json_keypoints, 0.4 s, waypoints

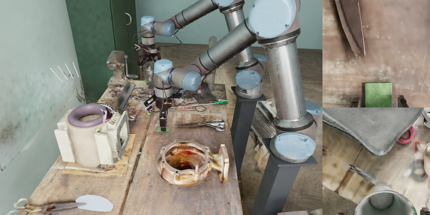R 589 -422 95, 0 0 -100, 94 34 0, 87. L 517 70 23, 0 1 -100, 12 99 1, 50. Camera 555 996 713, -2 -84 -53, -100 3 0
{"right": {"points": [588.5, -422.3, 215.2, 538.1, -440.2, 95.1, 639.0, -403.7, 95.2]}, "left": {"points": [516.9, 69.2, 143.1, 520.8, 104.5, 23.3, 512.3, 35.3, 22.9]}}

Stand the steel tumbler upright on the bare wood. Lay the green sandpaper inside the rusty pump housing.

{"right": {"points": [588.9, -420.9, 204.7, 538.6, -439.6, 84.6, 639.3, -402.4, 84.7]}, "left": {"points": [516.2, 69.8, 133.4, 520.6, 104.9, 13.4, 512.4, 34.7, 13.4]}}
